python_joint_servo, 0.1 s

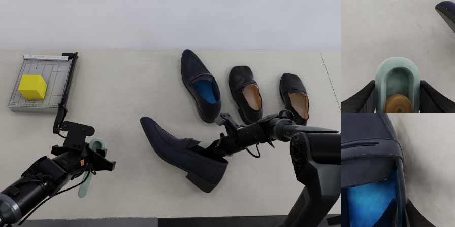R joints -1 115 -49 63 63 -79, 272 -146 48, -11 79 -60, 41 -51 -75, 6. L joints -29 68 -31 15 23 -24, 255 175 142, 54 -20 -82, -31 -95 3, 42. Camera -11 3 859, 47 -5 -88, -4 -100 4
right.servo_j([-0.018, 2.015, -0.856, 1.095, 1.105, -1.372])
right.gripper.move(0.006)
left.servo_j([-0.501, 1.178, -0.541, 0.259, 0.405, -0.418])
left.gripper.move(0.042)

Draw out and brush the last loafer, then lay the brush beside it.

right.gripper.move(0.000)
left.servo_j([-0.496, 1.171, -0.538, 0.246, 0.383, -0.409])
left.gripper.move(0.000)
